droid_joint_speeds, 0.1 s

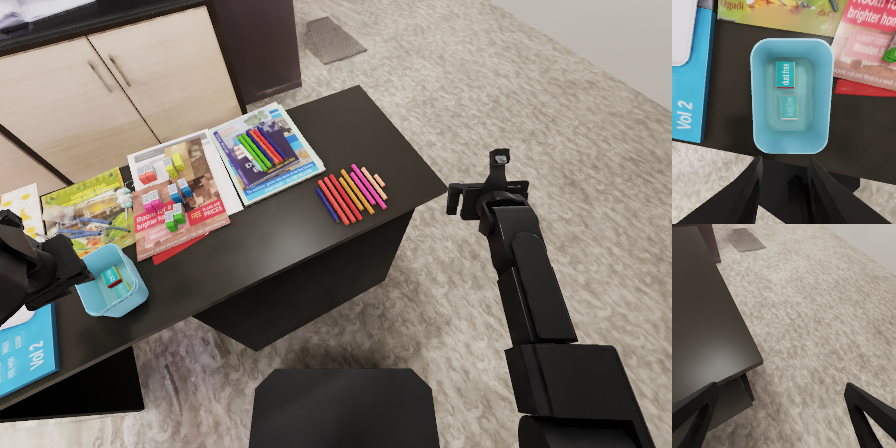R joints -6 8 -1 -85 -1 -1 34, 606 -278 97, 84 -11 -54, -5 -99 12, 99. L joints -10 -58 -12 113 65 65 -63, 383 453 140, 16 14 -98, 65 -76 0, 35. Torso joints 0. Base. Camera 219 26 615, 50 0 -87, 0 -100 0

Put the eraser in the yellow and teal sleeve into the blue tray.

[0.00, 0.00, 0.00, 0.00, 0.00, 0.00, 0.00, 0.01, 0.00, 0.00, 0.01, 0.00, 0.02, 0.00, 0.00, 0.65, 0.000, 0.000, 0.000, 0.00]
